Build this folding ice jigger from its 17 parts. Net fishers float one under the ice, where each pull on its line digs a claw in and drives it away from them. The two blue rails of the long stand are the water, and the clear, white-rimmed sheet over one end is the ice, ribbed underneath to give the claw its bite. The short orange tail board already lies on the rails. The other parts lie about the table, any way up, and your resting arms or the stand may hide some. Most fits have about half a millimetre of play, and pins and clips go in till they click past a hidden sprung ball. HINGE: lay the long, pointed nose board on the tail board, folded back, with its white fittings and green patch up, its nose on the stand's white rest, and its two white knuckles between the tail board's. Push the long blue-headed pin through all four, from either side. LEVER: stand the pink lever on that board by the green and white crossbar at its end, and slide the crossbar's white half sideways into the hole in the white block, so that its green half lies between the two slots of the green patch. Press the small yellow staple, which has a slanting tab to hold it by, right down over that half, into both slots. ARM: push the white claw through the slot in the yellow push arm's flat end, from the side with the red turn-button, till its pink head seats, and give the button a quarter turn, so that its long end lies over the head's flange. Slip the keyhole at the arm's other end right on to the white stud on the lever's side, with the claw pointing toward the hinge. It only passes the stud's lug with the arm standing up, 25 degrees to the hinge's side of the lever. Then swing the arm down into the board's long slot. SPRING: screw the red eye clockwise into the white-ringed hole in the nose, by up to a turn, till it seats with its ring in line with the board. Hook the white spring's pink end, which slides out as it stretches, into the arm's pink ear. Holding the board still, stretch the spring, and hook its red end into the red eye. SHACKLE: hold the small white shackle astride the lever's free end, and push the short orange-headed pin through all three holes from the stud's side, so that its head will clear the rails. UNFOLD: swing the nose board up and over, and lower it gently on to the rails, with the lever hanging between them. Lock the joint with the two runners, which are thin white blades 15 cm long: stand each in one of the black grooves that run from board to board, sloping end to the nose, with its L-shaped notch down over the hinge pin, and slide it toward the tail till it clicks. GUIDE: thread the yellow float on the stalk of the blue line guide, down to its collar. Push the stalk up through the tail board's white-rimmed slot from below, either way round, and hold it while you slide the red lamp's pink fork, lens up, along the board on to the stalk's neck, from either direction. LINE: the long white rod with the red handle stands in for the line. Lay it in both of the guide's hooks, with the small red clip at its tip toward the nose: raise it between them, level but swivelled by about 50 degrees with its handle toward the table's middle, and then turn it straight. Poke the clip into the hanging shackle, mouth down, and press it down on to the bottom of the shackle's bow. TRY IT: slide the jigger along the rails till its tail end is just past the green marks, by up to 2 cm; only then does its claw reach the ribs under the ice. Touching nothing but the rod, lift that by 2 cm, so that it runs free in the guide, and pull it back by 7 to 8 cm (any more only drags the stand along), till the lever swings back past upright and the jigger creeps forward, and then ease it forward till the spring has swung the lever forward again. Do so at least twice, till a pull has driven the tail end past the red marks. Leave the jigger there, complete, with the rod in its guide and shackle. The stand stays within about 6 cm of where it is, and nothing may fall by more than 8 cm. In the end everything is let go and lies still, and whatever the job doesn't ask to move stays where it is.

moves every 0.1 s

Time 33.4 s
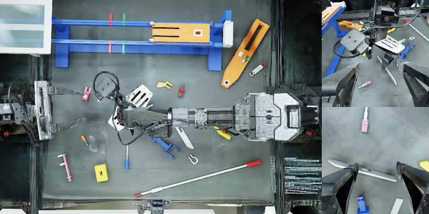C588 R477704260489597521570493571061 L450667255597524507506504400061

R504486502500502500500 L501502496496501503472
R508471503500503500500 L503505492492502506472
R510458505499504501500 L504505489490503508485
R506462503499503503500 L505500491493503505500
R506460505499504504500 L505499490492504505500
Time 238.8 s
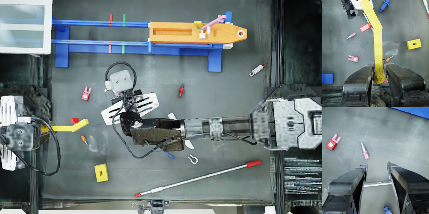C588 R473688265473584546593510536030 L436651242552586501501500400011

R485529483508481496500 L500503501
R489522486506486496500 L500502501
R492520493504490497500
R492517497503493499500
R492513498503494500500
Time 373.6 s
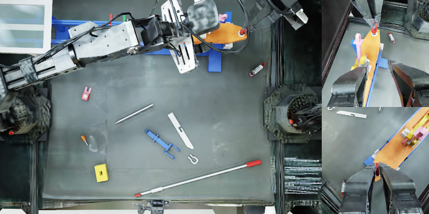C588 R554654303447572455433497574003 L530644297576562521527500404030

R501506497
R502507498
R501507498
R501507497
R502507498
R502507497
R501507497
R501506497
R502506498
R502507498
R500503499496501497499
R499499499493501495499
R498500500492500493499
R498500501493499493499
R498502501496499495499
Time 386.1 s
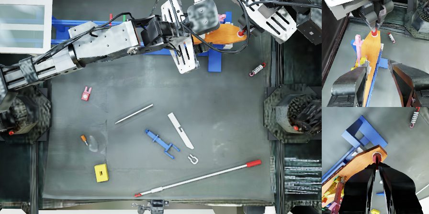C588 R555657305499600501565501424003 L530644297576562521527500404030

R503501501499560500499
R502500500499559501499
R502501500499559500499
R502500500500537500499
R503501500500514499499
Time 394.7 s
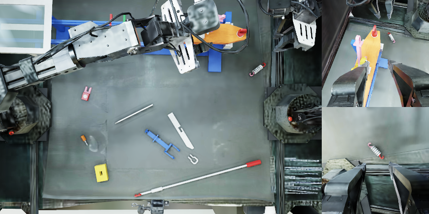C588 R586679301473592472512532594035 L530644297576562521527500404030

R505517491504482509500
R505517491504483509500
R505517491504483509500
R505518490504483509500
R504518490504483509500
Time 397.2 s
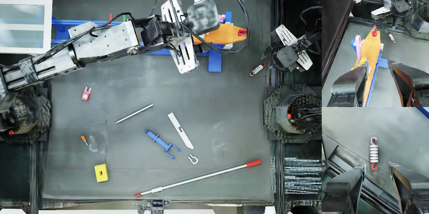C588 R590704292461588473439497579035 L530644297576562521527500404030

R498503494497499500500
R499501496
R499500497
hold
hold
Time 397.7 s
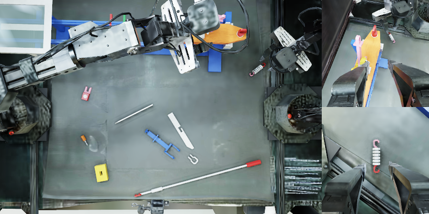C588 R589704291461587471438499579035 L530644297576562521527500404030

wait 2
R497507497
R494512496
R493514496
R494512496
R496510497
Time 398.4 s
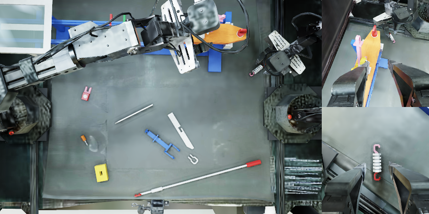C588 R587709289461587470439500579035 L530644297576562521527500404030

R496509498
R497508499500500500500
R498506498
R498506498
R497507498
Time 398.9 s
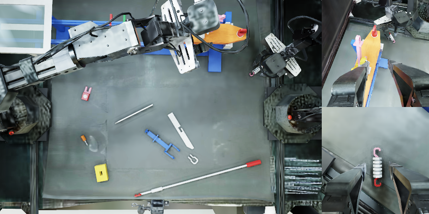C588 R586712288461587470439500580035 L530644297576562521527500404030

R498505499
R499503500
hold
hold
hold
hold
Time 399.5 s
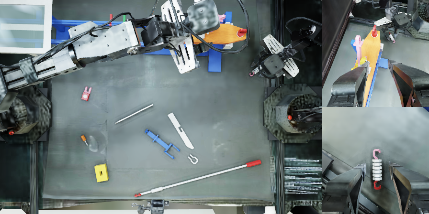C588 R585713288461587470439500579035 L530644297576562521527500404030

R501500501501500500465
R500500500500500500465
R500500501501500500480
R500500500500500500489
R500500500500500500489
R500500500500500500489
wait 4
R499485500 L500500498504502502500
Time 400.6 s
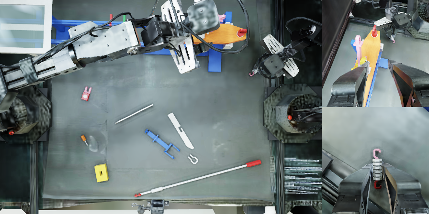C588 R585712288461587470439500579012 L530644297576562521527501404030

R497470500 L500499495509504504500
R496460502501500500490 L500499492512506506500
R491457505502502498490 L502496489513507506500
R487457506502504497490 L502497489513507506500
R484457505502504496490 L502499491514506505500
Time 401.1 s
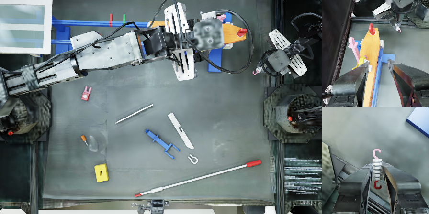C588 R582697287462588471443503582012 L530644294572564526518519404030

R483458506503505496490 L501498492514506505500
R482458507504506496490 L501498492514506505500
R481458507504507496490 L501498491514506505500
R480458507504507497490 L501497492514506505500
R478458507504508497490 L501497492514506505500
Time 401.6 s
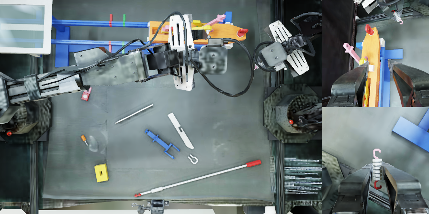C588 R575681287466591477454505588012 L530643291569564533508540408030

R477457508504509498490 L501498492514506505500
R484470507504505499490 L501497494509503503500
R483471507504506500490 L500498494509503503500
R479466508504509500490 L501499493511504504500
R474460507505510500490 L500499492513505505500
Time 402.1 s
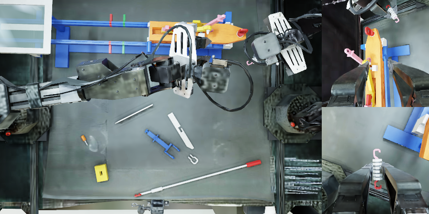C588 R567668288467593483466505594012 L530642288568562540500554416030

R481471506504506501490 L500500494509504504500
R479472506504508502490 L500501493510504504500
R475469507504512503490 L499501495512504504500
R470466506504512503490 L499502491513505505500
R466468507504514505490 L499502490516506505500
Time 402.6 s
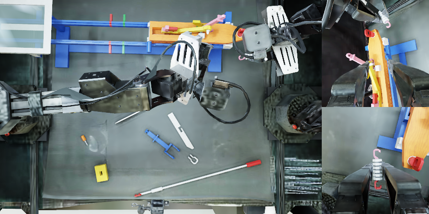C588 R557658288465593491482502598012 L531642286567559546491567427030

R462469508503516506490 L499500489518506505500
R471476508503512506490 L499498491514505504500
R472487511503511507490 L499496494508503502500
R471495515502512507490 L498496499503501500500
R476495513502509506490 L497498501
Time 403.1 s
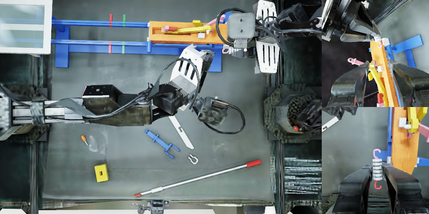C588 R546654291458591499502502600012 L531642283567555550484576437030

R483499515502504504490 L497497501
R488500517503502503490 L498497501
R489501518502502503490 L498497501
R492498514502501503490 L499497501
R494496514502502503490
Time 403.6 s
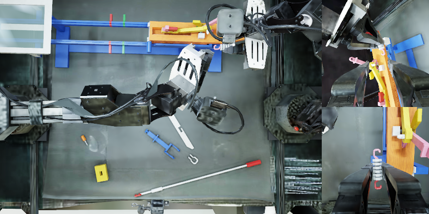C588 R542658294458591500503502600012 L530641283567555550484577438030

R494496514503502503490
R494496515503502503490
R495497515502501503490
R495497514502501503490
R495497515502502502490
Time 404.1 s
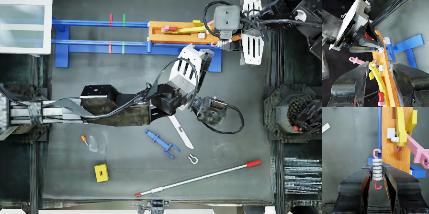C588 R541660297457591500503502600012 L530641283567555550484577438030

R495495513502502503490
R497493511502502503490
R497491509503502503490
R497492509502501502490
R497491508502501502490
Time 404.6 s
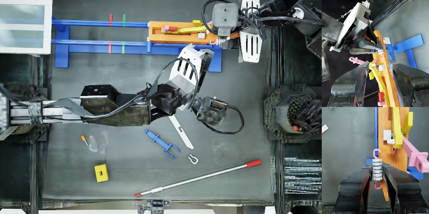C588 R540660298457590501504501600012 L530641283567555550484577438030

R498493507
R499495504
R499497502
hold
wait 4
R500500503
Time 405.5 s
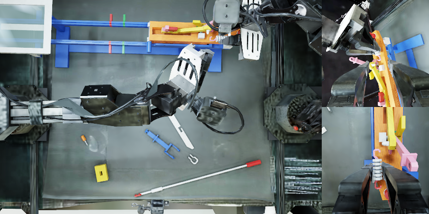C588 R540659300456590502504500600012 L530641283567555550484577438030

R499501505
R499501507
R499500508
R500501505
R500500502
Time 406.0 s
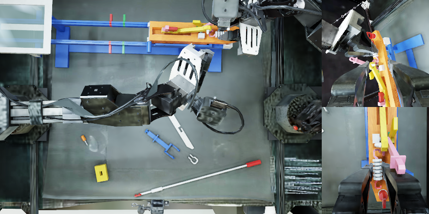C588 R539659302456590502505500600012 L530641283567555550484577438030

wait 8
R500500500500501499490
R500500501
R500501504
R500501505
R500500506
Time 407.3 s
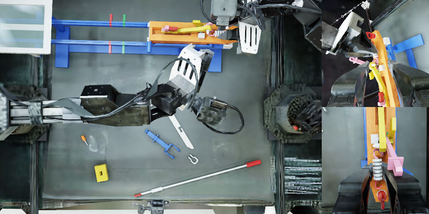C588 R539659303456590502505500600012 L530641283567555550484577438030

R501499508
R501498506
R501499504
hold
hold
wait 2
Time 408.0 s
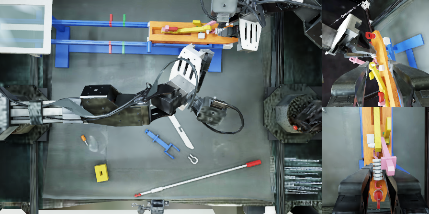C588 R539659305457590502505500600012 L530641283567555550484577438030

L485502503498498502531
L470503507495496503530
L463502507494496503517
L460505512492494504500
L459507514491493504500
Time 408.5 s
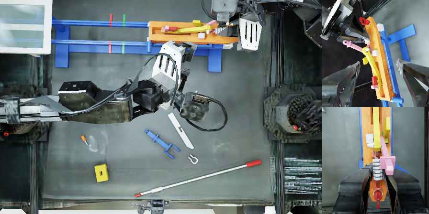C588 R539659305457590502505500600012 L518643284563561548484571431060

L461509515491493505500
L461510516489493505500
L460513517487494506500
L467511514489495506500
L468513517487494506500
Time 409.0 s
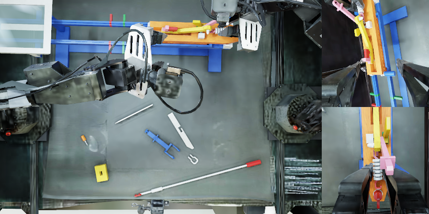C588 R539659305457590502505500600012 L504645289555571543488558420060

L468515517484494506500
L470516520482494505500
L475515521481494505500
L485516519480495504500
L493515519480496502500
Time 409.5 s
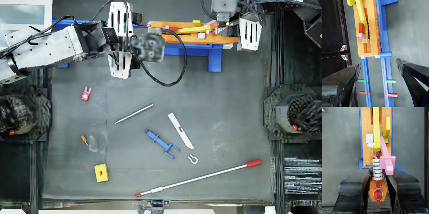C588 R539659305457590502505500600012 L491650297547585525493531405060

L505513520480497500500
L513513519480497499500
L511510514486499500500
L513508509491500499500
L515506506493501499500
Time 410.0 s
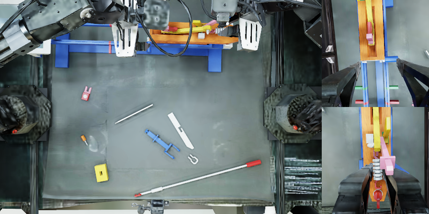C588 R539659305457590502505500600012 L495654303548588507497510401060

L517505506494501499500
L513505507495500499500
L511505506496501499500
L510505506496501499500
L509504506496501500500
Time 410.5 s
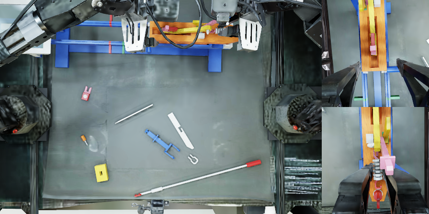C588 R539659305457590502505500600012 L500655304549587501497503400060

L509505506497500500500
L508504505497500500500
L505503505
L503502504
L502503505
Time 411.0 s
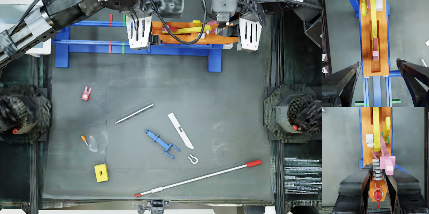C588 R539659305457590502505500600012 L502656305549587499497501400060

L501502504
L501503503
L501502503
L500502503
hold
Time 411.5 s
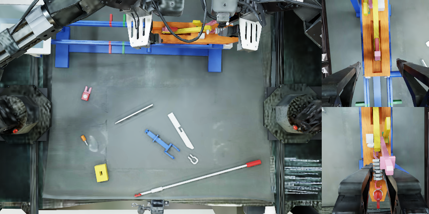C588 R539659305457590502505500600012 L502656306549587499498500400060

hold
hold
hold
hold
L504507500
L507513500
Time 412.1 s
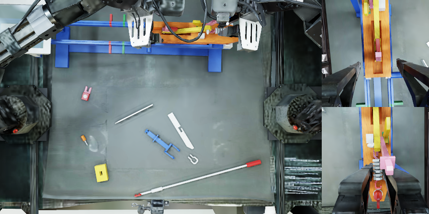C588 R539659305457590502505500600012 L503657306549587499497500400060

L509515499
L507515498
L506513496
L505512495
L505512493
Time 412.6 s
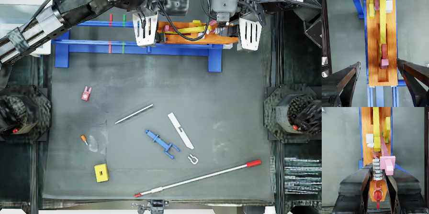C588 R539659305457590502505500600012 L505661308550587500499501400060

L503511493
L504511493
L504511492
L503510492
L502510491
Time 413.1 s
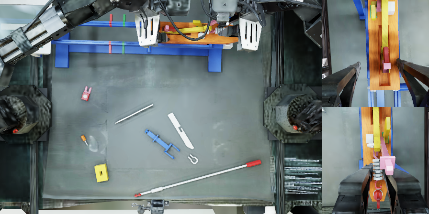C588 R539659305457590502505500600012 L507662309551586500499501400060

L502510492
L501509491
L501509492
L501509492
L501509492
L501509492
L501510491
L501509492
L501510492
L501509491
L501510491
L501510492
L501508492
L501508492
L501509492499502501460
L501509491499502502460
L500509495500501502460
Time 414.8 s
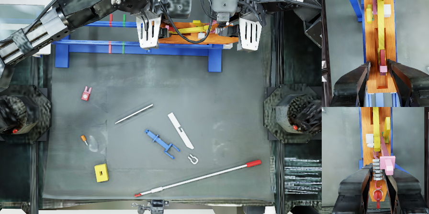C588 R539659305457590502505500600012 L508662308552586500498501400020

L498508496500501502473
L498508494499501502488
L498508495499501503490
L498508496498500503490
L498507496498500503490
L498508496498501503490
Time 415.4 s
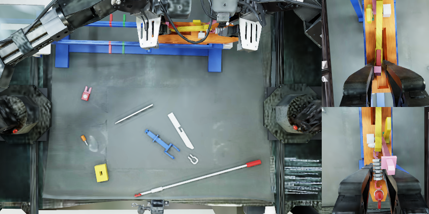C588 R539659305457590502505500600012 L508663308552585500497502400011

L497508496499501503490
L498508495
L498508496
L498507495
L498507496
L498507496
L498507496
L498508496
L498504496498500502514
L498499496498500502510
L498499497498500503540
L498498500499500502540
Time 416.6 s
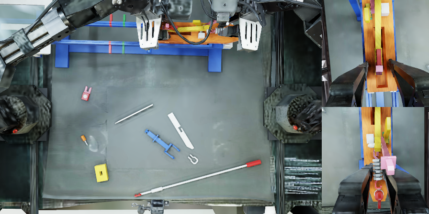C588 R539659305457590502505500600012 L507663307550587499496501400043

L499498499499500501527
L500498499499499500508
L501496500
L501495499
L501494500
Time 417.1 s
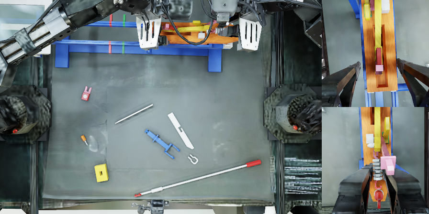C588 R539659305457590502505500600012 L507664307549587498496500400060

L500494500
L500495500
L501495499
L500495500
L500495500
L501495500
L500496500
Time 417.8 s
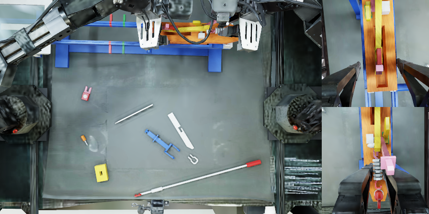C588 R539659305457590502505500600012 L507663307549587498497500400060

L500497500
hold
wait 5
L500501498
L500501494
L499500495
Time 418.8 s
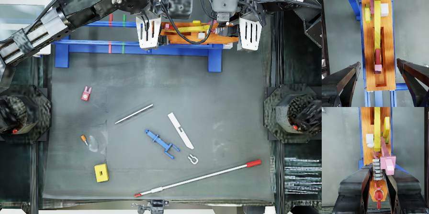C588 R539659305457590502505500600012 L507661306550587499497500400060

L500501497
L499506499
L499510499
L498512500
L498512500
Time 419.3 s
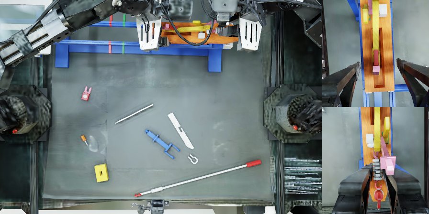C588 R539659305457590502505500600012 L507662306550586499497500400060

L498511499
L498512499
L498510499
L499507499
L499506499
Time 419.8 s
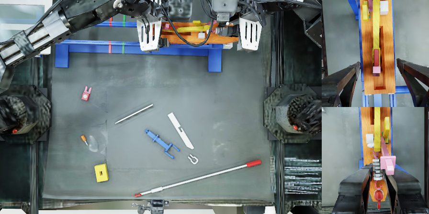C588 R539659305457590502505500600012 L507664306550587499498500400060

L499506499
L498506500
L499506498
L498505499
L499502499
hold
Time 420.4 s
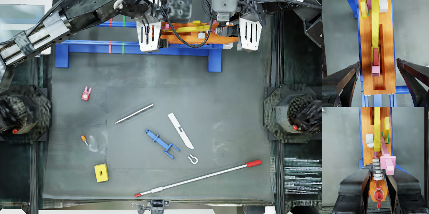C588 R539659305457590502505500600012 L507665306550587499497500400060

hold
hold
L500501500500500500460
L500501500500500500460
L500500500500500500460
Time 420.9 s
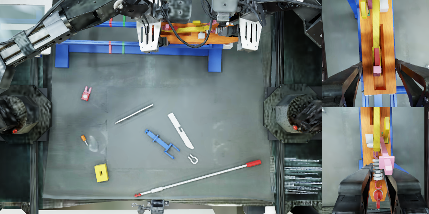C588 R539659305457590502505500600012 L507665306550587499497500400052

L501500499500500500460
L500499500500500500460
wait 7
R504500500 L500500500
R507500500
R510500499500503500490 L499501500
R512499497500506500490
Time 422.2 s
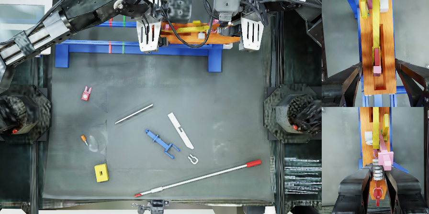C588 R541659305456590503506500600012 L507665306550587499497500400052

R512499496501508500490
R512499497501508500490 L498501500
R510501497501505499490 L498502500
R509500497501505500490 L497501501
R512500497502507499490 L497501500
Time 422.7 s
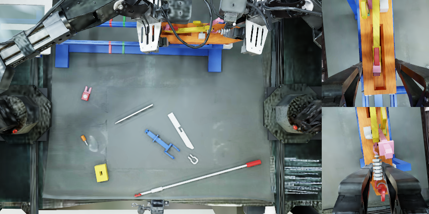C588 R543658304456590508516500599012 L507665306550587499497501400052

R511501497501506499490 L497502500
R507501498501503499490 L498501501
R505501499 L497501500
R505501499 L497501501
R504501499 L497501500
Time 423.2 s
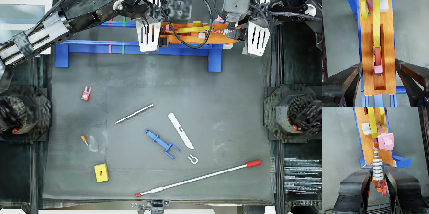C588 R545658304457590510519499598012 L507665306550587499497501400052

R504500499 L497502500
R503500499 L498501501
L497501500
L498501501
L498501501
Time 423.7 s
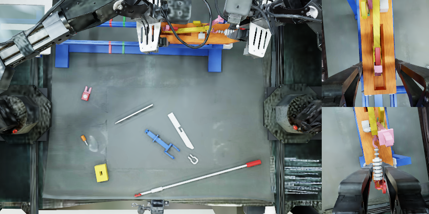C588 R545658303457590510520498598012 L507665306550587499497501400052

L498501500
R499501501500498499490 L498501500
R499501501499495499490 L497501500
R498500502499492499490 L498501500
R498501504499491499490 L498501500
R498500506499491500490 L498501501
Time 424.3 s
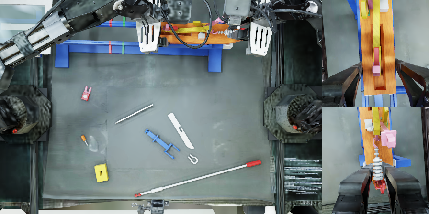C588 R545658304457590507511498599012 L507665306550587499497501400052

R498501506499491500490 L498502501
R498500504499494500490 L498502501
R499501503 L498501500
R499501503 L498501501
R499501503 L498501501
